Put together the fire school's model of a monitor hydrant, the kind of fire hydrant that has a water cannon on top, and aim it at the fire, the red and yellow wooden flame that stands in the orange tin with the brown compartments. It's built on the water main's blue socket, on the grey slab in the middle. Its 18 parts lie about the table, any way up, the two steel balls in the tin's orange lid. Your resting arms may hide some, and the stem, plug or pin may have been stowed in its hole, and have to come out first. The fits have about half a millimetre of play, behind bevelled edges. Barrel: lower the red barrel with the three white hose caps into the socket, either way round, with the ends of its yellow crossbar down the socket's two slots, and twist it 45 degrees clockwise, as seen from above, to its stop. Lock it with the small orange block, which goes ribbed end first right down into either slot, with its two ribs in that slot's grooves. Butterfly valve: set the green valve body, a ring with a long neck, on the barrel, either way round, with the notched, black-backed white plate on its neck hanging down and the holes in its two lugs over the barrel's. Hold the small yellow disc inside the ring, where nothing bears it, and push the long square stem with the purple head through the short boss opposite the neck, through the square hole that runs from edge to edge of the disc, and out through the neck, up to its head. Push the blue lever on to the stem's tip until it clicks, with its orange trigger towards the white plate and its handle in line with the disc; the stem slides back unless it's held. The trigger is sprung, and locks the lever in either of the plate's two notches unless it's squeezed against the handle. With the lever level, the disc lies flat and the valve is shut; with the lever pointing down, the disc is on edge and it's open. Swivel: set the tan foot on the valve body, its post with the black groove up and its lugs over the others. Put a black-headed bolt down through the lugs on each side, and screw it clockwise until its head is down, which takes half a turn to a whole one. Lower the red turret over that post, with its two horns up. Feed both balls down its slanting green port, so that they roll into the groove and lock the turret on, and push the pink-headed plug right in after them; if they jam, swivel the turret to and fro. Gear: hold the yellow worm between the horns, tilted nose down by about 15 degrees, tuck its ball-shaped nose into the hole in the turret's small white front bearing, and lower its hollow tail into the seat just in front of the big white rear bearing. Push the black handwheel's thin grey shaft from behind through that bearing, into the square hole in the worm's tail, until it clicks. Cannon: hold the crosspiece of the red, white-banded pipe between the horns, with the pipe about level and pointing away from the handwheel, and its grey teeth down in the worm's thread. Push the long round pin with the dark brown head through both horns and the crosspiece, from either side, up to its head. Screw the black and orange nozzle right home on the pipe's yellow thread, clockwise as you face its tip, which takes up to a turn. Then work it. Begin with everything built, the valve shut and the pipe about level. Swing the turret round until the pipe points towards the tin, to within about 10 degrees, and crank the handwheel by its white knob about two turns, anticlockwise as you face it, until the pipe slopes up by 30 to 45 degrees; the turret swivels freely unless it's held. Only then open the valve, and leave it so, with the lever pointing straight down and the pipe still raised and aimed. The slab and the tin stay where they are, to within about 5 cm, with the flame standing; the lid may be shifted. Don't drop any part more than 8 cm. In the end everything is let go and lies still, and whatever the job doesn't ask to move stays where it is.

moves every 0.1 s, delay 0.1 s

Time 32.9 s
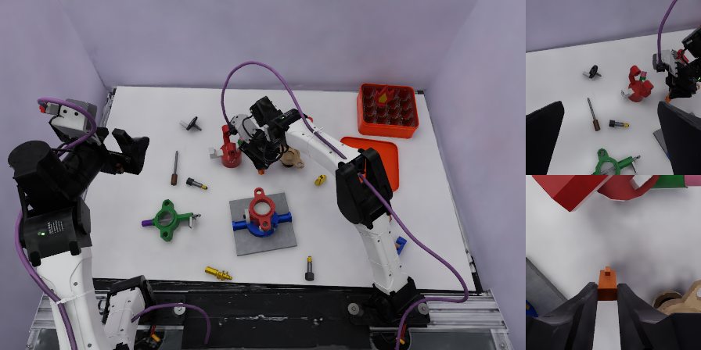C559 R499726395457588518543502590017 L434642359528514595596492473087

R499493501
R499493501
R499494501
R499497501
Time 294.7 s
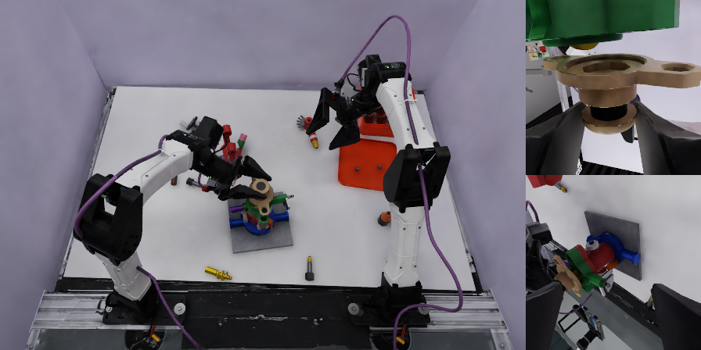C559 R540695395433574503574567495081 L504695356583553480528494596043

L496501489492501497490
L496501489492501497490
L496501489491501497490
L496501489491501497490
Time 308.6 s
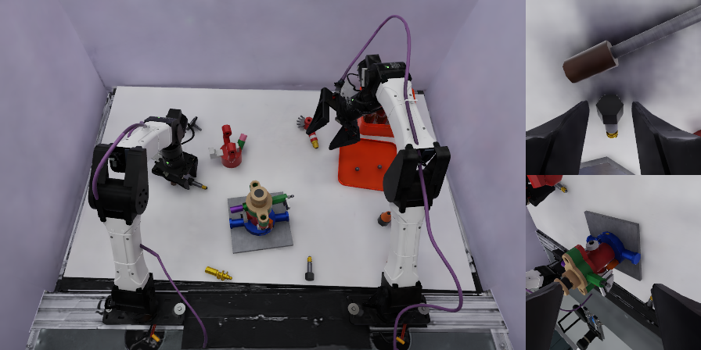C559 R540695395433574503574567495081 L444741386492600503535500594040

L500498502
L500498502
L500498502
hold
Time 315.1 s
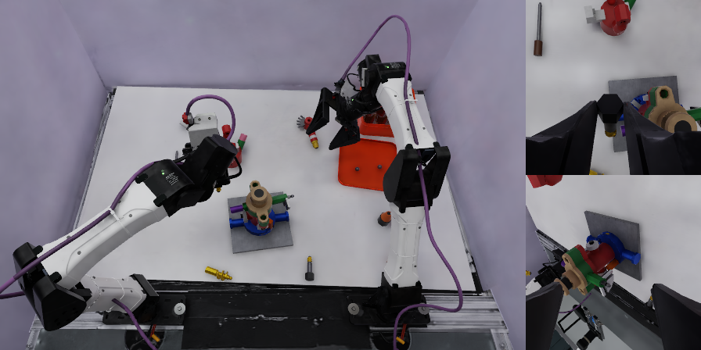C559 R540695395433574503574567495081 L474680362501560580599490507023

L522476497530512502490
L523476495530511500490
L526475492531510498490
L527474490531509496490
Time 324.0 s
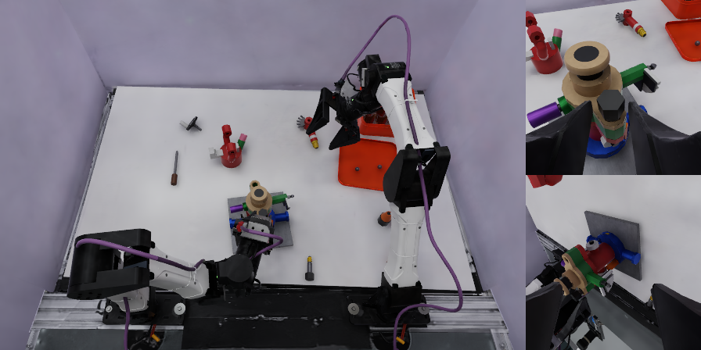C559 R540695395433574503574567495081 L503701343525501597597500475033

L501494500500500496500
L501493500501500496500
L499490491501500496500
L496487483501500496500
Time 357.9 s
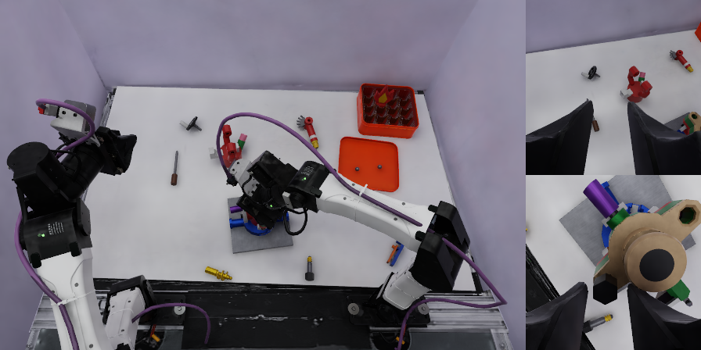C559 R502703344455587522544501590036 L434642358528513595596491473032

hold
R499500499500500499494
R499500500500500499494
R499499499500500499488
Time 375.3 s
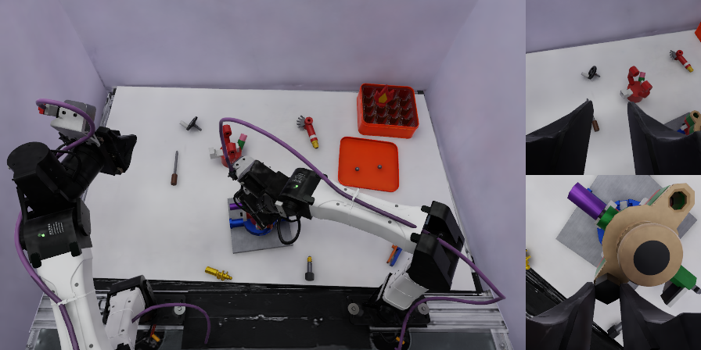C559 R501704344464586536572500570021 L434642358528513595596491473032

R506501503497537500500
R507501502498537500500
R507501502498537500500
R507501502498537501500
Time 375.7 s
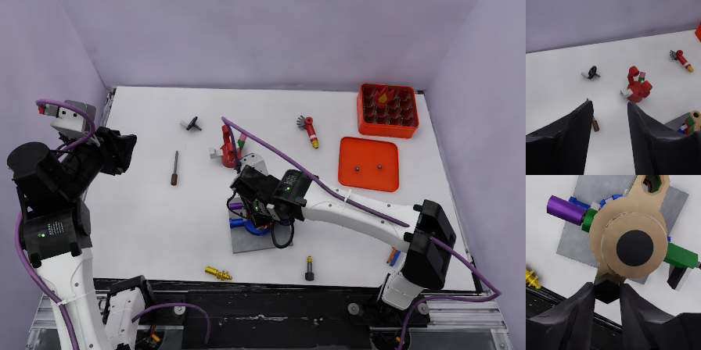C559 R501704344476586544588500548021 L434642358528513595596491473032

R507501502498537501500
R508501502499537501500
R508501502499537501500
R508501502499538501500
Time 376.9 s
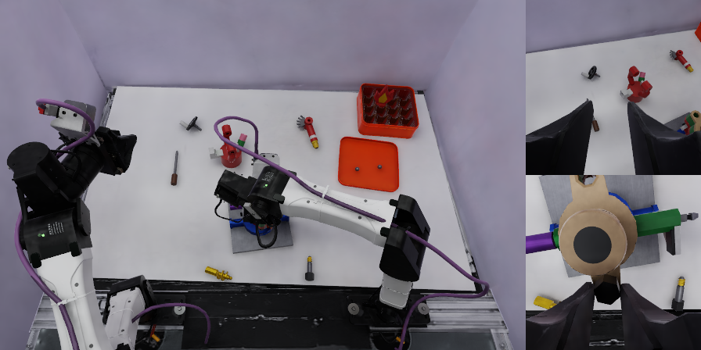C559 R502704343500587549600502497023 L434642358528513595596491473032

R505501501500504499500
R505501501
R504501501
R503501501
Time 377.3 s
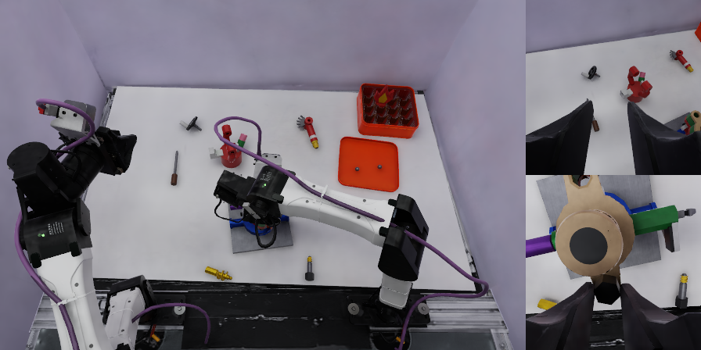C559 R502704343502587549600503492023 L434642358528513595596491473032

R502501501
R502501500
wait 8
R502501500500499499514 L509507497494502495508
R502501500500499499511 L518513493488503490508
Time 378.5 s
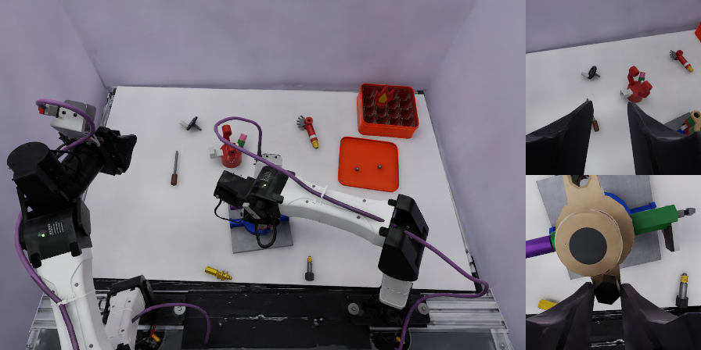C559 R502704343502587550600503492023 L434642358528513595596491473032

R503493497499499498509 L528522488482505487506
R505484494498498497500 L535528484477505485500
R502480494499498499500 L526522486481502488500
R500475497499498501500 L524524486480500489500
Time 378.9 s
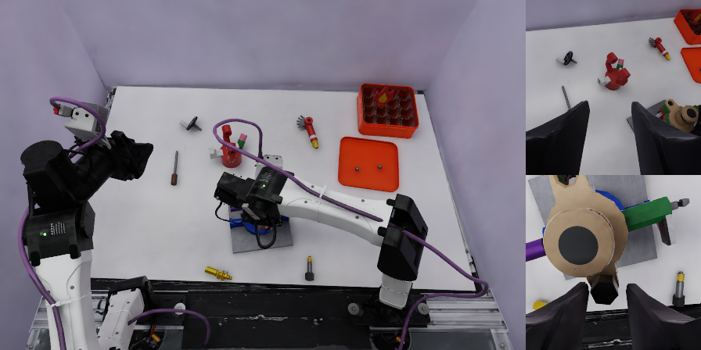C559 R504705343505587549600500491034 L442647356537522590592478468039

R497471499500498504500 L524525485479499490500
R495470500501498506500 L525523485480499491500
R499467501500496508500 L527526484479499492500
R503465502498495511500 L526528485479497494500
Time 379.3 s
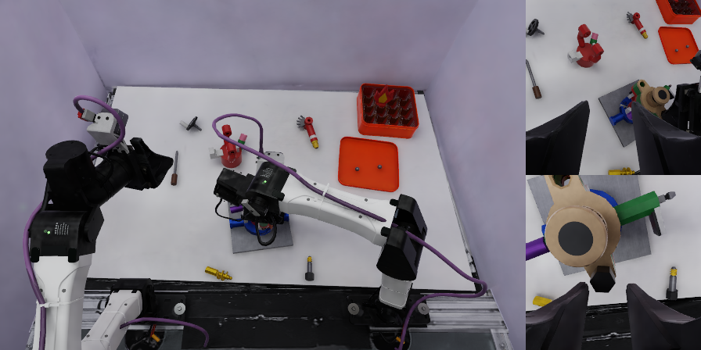C559 R505701342506587548600499491034 L451652352543531585588466468039

R505460502498494513500 L527528485479497494500
R512453505499492517500 L527531485479496496500
R517451506500490519500 L526534487478495498500
R521453506500488520500 L528538486477495499500
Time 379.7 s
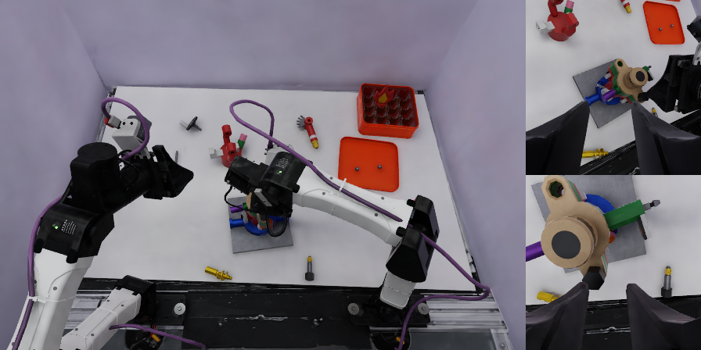C559 R509695345500589546599505491034 L462659347549543576585455471039

R511463504500488517500 L517531491482494500500
R507466505503486517500 L516531491483494501500
R506467506505484517500 L518530489483494502500
R512465509508483518500 L527533485482496503500
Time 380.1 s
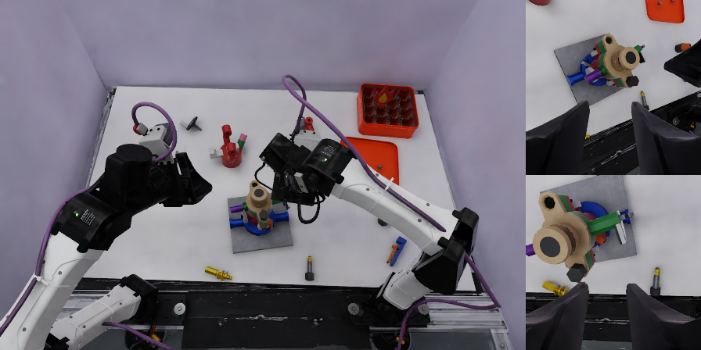C559 R517688347490588546599515493034 L470667344550554568584450478039

R507463509508486517500 L521527487485497503500
R506461509512485517500 L519530489486495505500
R504463510514484516500 L518531489486494506500
R509464512515483516500 L525532484485495507500
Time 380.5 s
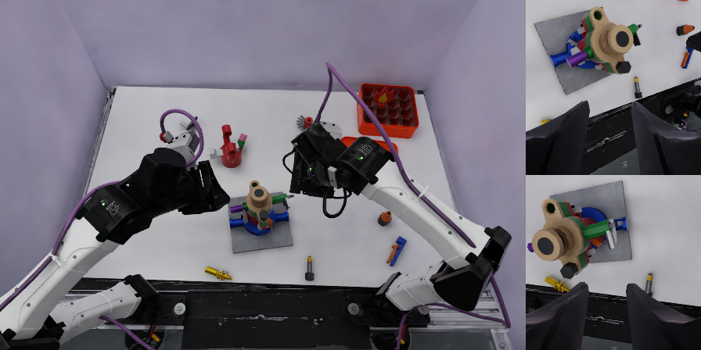C559 R525683350478585547597525501034 L480675340549565558585449485039

R505464511514485514500 L518526487488496506500
R503461511517484514500 L517527489489495507500
R502463511519483512500 L518524489490495507500
R507463513521483512500 L526528485489497508500
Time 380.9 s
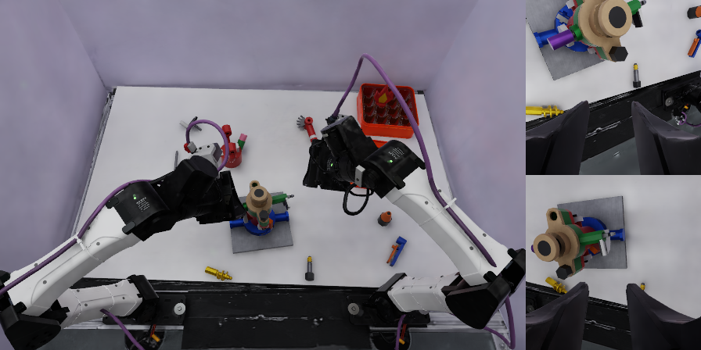C559 R532679353469580552594532508034 L488683336546574550587452491039

R504464512519486511500 L519523488491497507500
R502461511521485510500 L519519490493496507500
R501461511523484509500 L520516490494496507500
R506461513524484508500 L527520487494497509500
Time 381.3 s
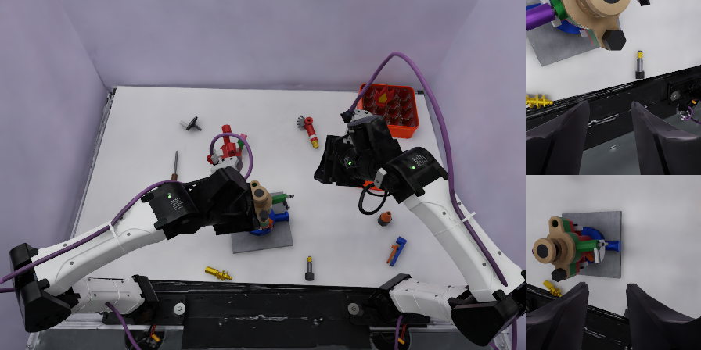C559 R538676356463573557593535515034 L495691332541581542590457495039

R503463511522486508500 L520517490495497508500
R501460511524485507500 L519518490496496509500
R500461510525484505500 L520517490497496509500
R505460512527484504500 L526520487497497511500
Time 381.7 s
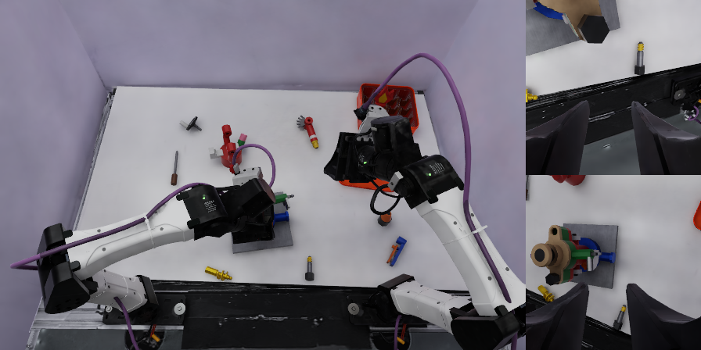C559 R543673359458566562590536523034 L504698328535586536593463498039

R502461510525487504500 L518518489498498510500
R501460509526486503500 L516520490499498511500
R500459509527486502500 L516519490500498512500
R504459511529486501500 L524522489500498513500
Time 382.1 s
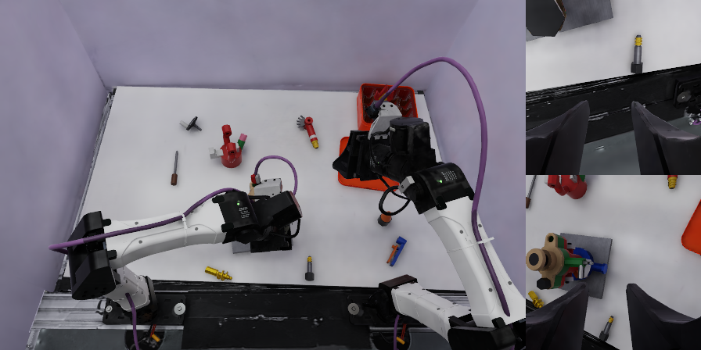C559 R548670362454557568589533533034 L514705324528590532596471498039

R502461509526488501500 L516519490500498512500
R499460508527487500500 L513521490502498512500
R498459507528486499500 L512520491503499513500
R501459508530487498500 L520523489504500514500
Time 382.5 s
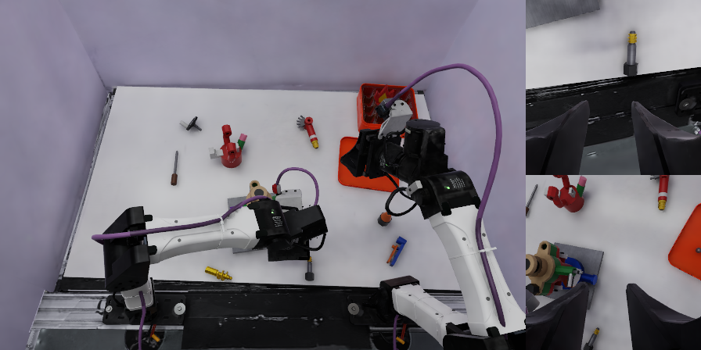C559 R552668364452549573588527539034 L522712321521593530598479498039

R500460506526488498500 L513520491504500513500
R495462504523489499500 L507521492505500513500
R490464502519489499500 L502516495506499512500
R490467501516491500500 L506514496507500511500
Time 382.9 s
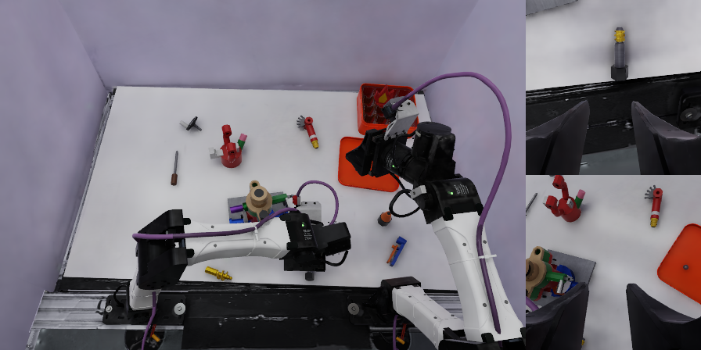C559 R554666366450542576587521545034 L530720318513594531599487496039

R491469500515492500500 L505515495506500511500
R491469500514492501500 L498512496505500510500
R492471500513493501500 L495509499505499510500
R494475499511494501500 L493507501506500509500
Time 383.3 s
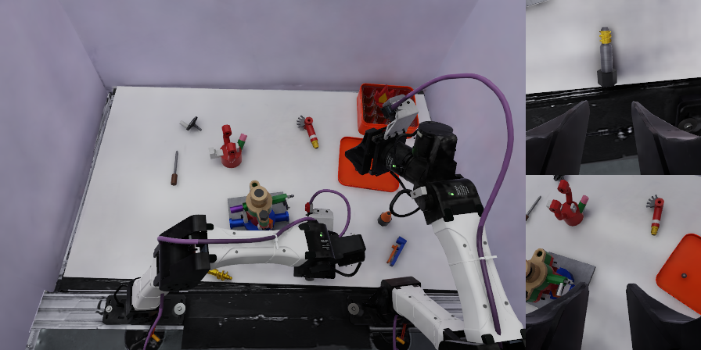C559 R553663366447538576585518550034 L535725316509594533600492494039

R496481500508497501500 L495507501506500508500
R498488500504499500500 L493508499506500509500
R500494501 L494508499506501508500
L495507499506501508500
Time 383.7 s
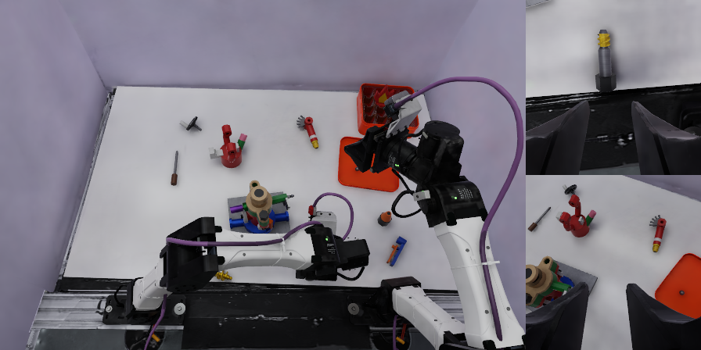C559 R552658366444530577582514555034 L536727316507593535600495493039

R502504501 L494506500506500508500
R502506501 L493504501505500507500
R501506501 L492501501504500507500
R501505501 L490499501504500506500
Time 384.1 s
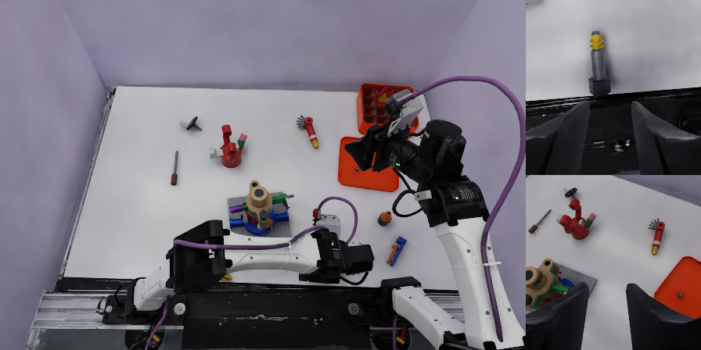C559 R552656366444530577582514555034 L537730315505593537600497492039

R501505501 L490499501504500506500
R502504500 L489499501504500506500
R502503499 L489499501504500506500
R501502499 L490499501503500506500
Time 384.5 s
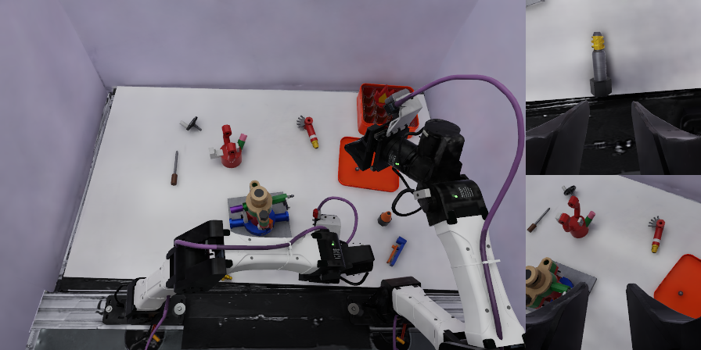C559 R552658366444531577583514554034 L537729316504592538600498492039

L493500500502499504500
L495500501501499503500
L497501500
hold
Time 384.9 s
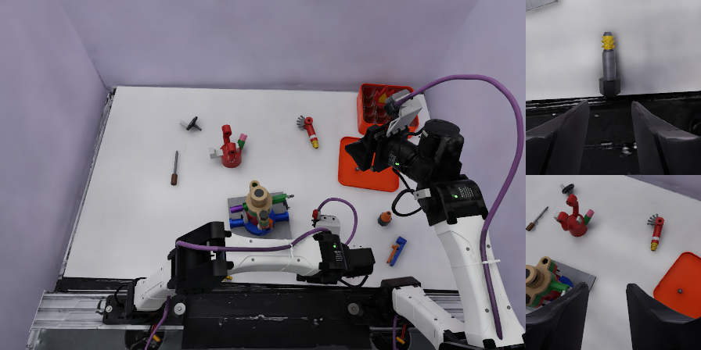C559 R552658366445532577583515554034 L535729316500592540600503493039

hold
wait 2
L504507500500501497500
L507513500500501495500
L506514500500501495500
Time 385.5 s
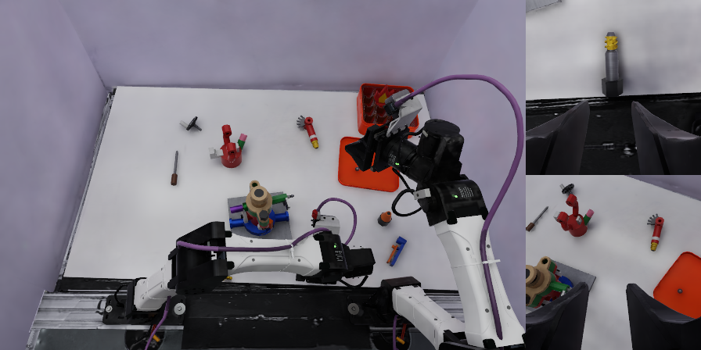C559 R552658366445532577583515554034 L535730316500592540600503493039

L504516501500501496500
L503514501
L502513501
L501512501
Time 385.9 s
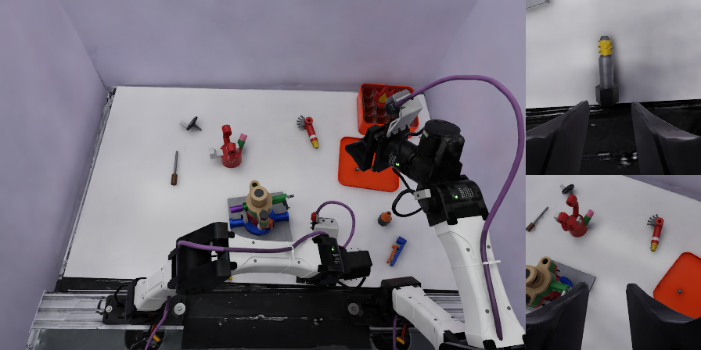C559 R552658366445532577583514554034 L535734316502591541600501493039

L500511501500501500500
L498512501
L496514501
L495515501499501502500
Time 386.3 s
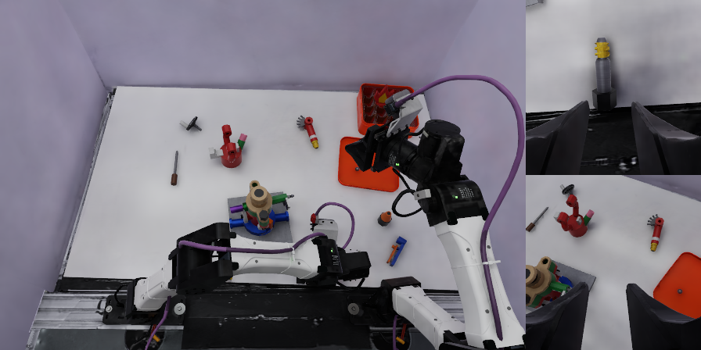C559 R552658366445532577583514554034 L536736316503591541600500493039

L495512501
L496510501
L496508501
L496507501
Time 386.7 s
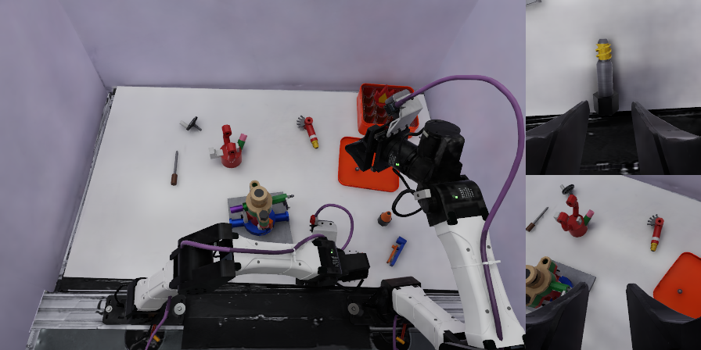C559 R552658366445532577583514554034 L536737316502591541600501493039

L496507501
L496507501
L497505501
L499503501
hold
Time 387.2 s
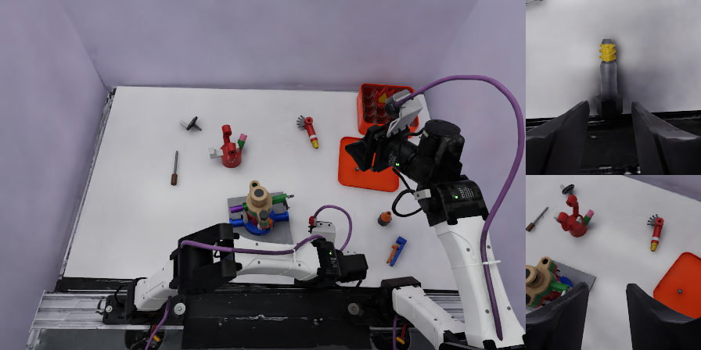C559 R552658366445532577583514554034 L535739316502591541600501493039

hold
hold
L498501499
L497500499500499501500
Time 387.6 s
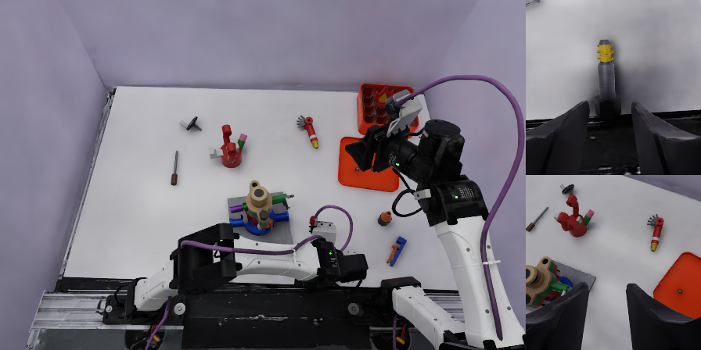C559 R552658366445532577583514554034 L535739316502591541600501492039

L498500499
hold
hold
hold
L500499500500499500461
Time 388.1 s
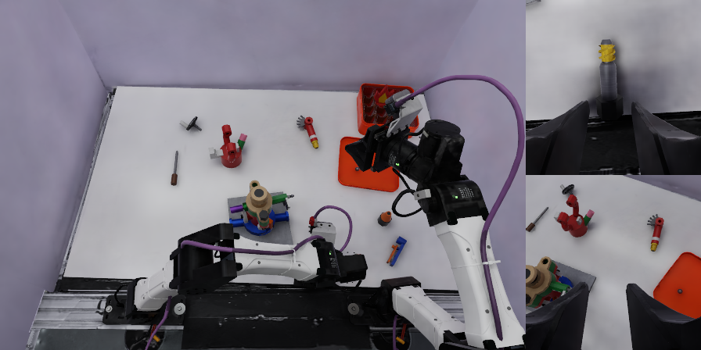C559 R552658366445532577583514554034 L535739316502591541600502492039

L500499500500499500461
L500499500500499500475
L500499500500499500478
L500499500500499500478
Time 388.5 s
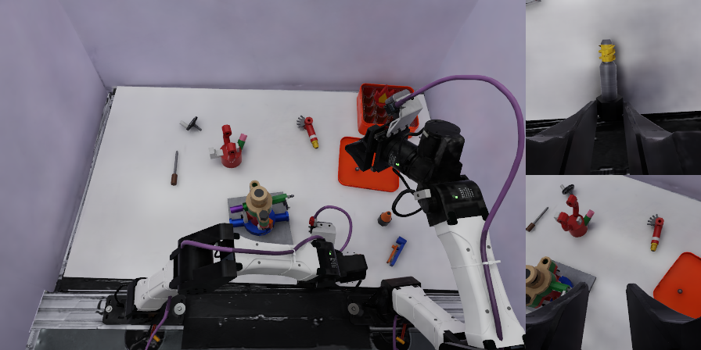C559 R552658366445532577583514554034 L535739316502591541600502492023

L500499500500499500478
L500490500
L500481500
L501468501
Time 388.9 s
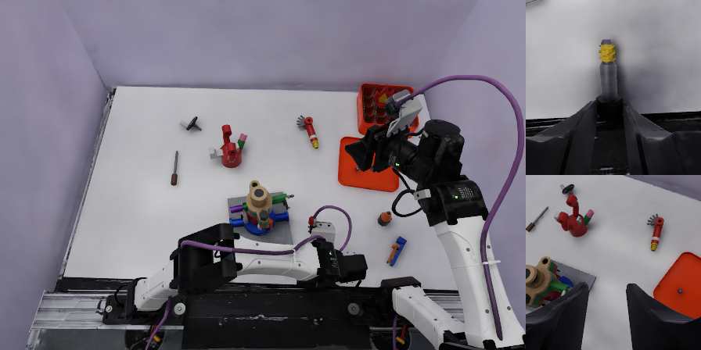C559 R552658366445532577583515554034 L534739316501591540600502493023

L501458501
L500465500
L498473500
L497482500
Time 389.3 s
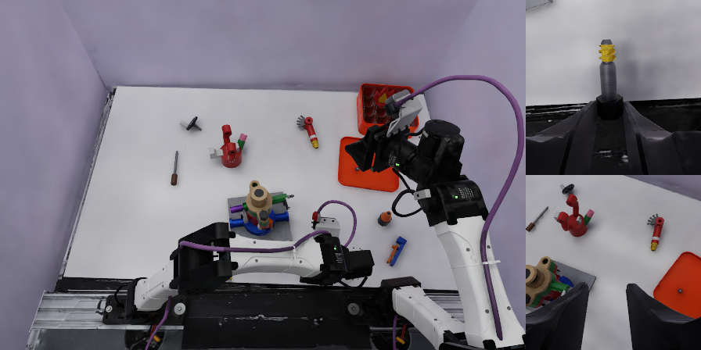C559 R552658366445532577583515554034 L535732316500592540600503493023

L499484500
L502484500500501496490
L503484500500501495490
L503484500500501495490
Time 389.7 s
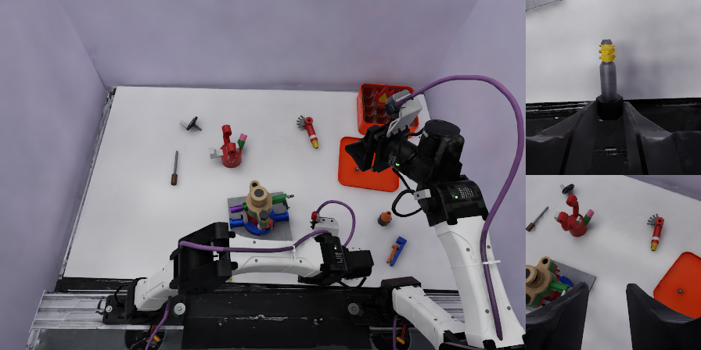C559 R552658366445532577583515554034 L534732316498592540600505493023

L503486500500501496490
L502493500
hold
L500505500
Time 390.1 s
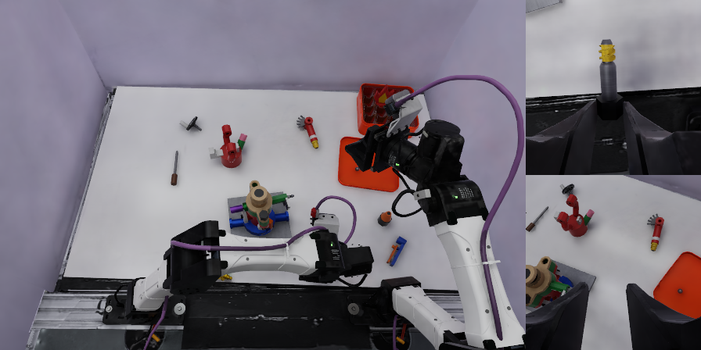C559 R552658366445532577583515554034 L535727316503591541600500493023

L500505500
L499505501
L499505501
L499505501
L499505501
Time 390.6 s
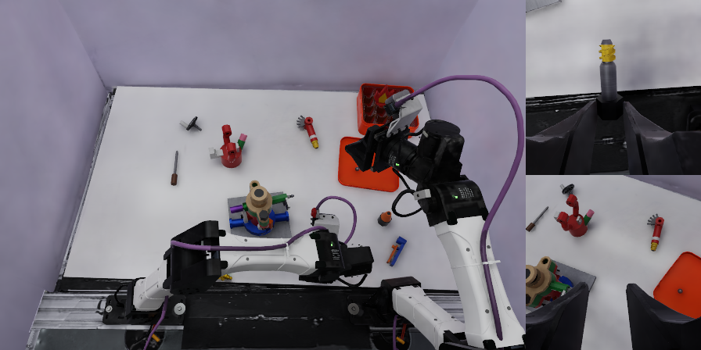C559 R552658366445532577583515554034 L535727316503592540600501492023

L499505501
L499505500
L499504500
L499504500
L499504500
L500502500
hold
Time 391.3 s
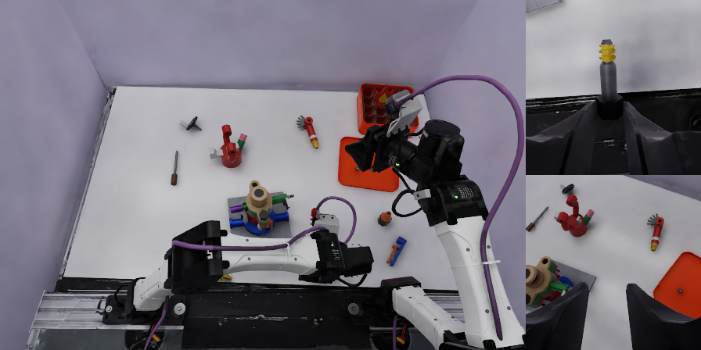C559 R552658366445532577583515554034 L534728316502592540600502492023

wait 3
L498486501499499499490
L495472503498498498490
L491459506494493493490
L488449509489489487490
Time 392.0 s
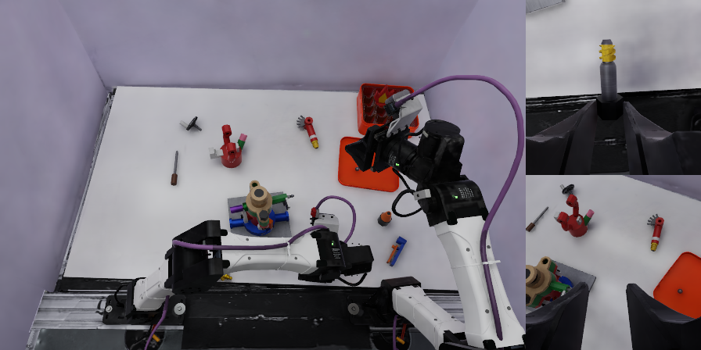C559 R552658366445532577583515554034 L534727316501592539600502493023

L484444510486486483490
L483442510484485480490
L481450508482485481490
L482459506481486483490
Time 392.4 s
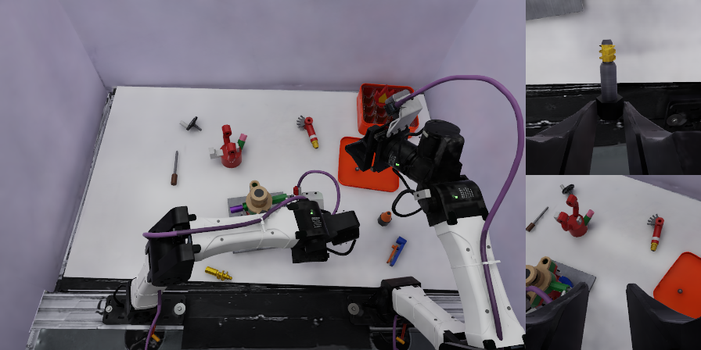C559 R552658366445532577583515554034 L530713322510595529599488507023

L482464506480486483490
L483464507479486483490
L482462509479487482490
L483459510479487481490
